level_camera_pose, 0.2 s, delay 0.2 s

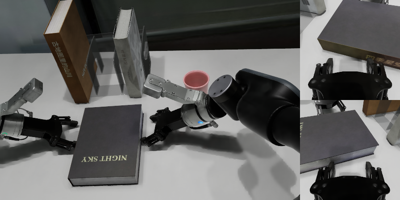R -98 657 531, -76 60 26, 33 0 95, 67. L -306 659 541, 78 60 18, 23 0 -97, 66. Camera 675, -11 71 69, 99 15 0
R476664383424560526533500595067 L424665385578560518523500403066

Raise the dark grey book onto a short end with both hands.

R471661382422557525530499595066 L428661384580557517521501402067
